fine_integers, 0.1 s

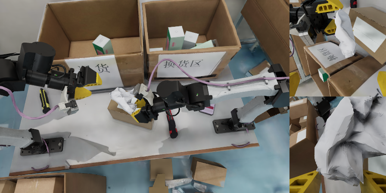R 41 1 242, 6 89 -46, 91 -23 -34, 44. L 97 133 353, -1 -80 -60, 7 60 -80, 93. Camera -205 -24 865, 44 -3 -90, -11 -99 -2
4142,69,24196,-18150,-11314,-7556,4425,9655,13276,35298,977,27894,-13932,9307

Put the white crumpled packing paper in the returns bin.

4433,1249,26048,-17891,-10706,-8024,4086,9670,13272,35311,991,27880,-13937,9440
